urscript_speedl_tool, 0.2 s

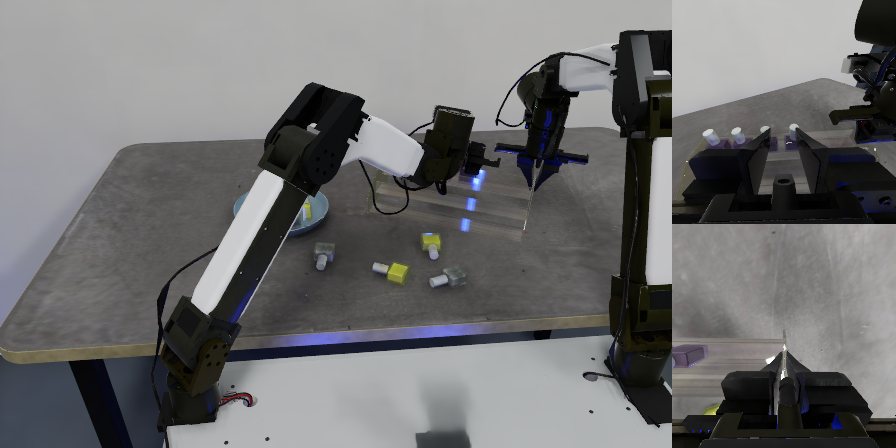R 390 501 932, 7 98 18, 93 0 -38, 4. L 242 440 962, 37 29 88, 92 4 -40, 33. Camera 581, 0 53 85, 100 1 0

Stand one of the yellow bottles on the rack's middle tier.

speedl(in_tool([0.000, 0.000, 0.000, 0.00, 0.00, 0.00]), a=5) # right
rq_move(255) # right
speedl(in_tool([-0.027, -0.101, -0.055, -0.02, -0.24, 0.30]), a=5) # left
rq_move(158) # left
